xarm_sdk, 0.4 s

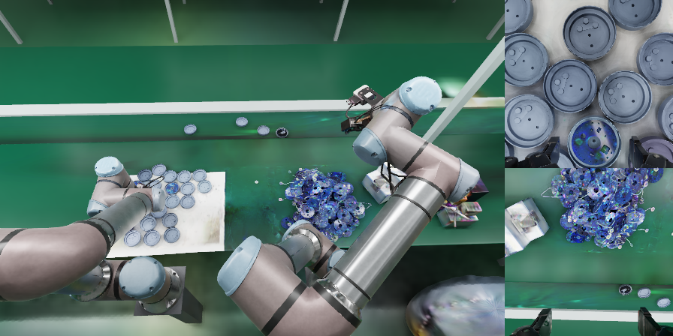R 369 -368 434, 50 -3 -87, 0 100 -3, 88. L 307 432 37, 0 0 -100, -93 36 0, 74. Camera -198 -4 1062, 56 -3 -83, -3 -100 1
right.set_servo_cartesian([369.3, -368.1, 433.6, -178.0, 29.7, -179.0])
right.set_gripper_position(850)
left.set_servo_cartesian([306.8, 431.6, 36.7, 179.8, -0.1, -111.2])
left.set_gripper_position(720)

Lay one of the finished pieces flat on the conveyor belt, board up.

left.set_servo_cartesian([306.0, 431.3, 18.6, 179.8, 0.0, -111.4])
left.set_gripper_position(724)
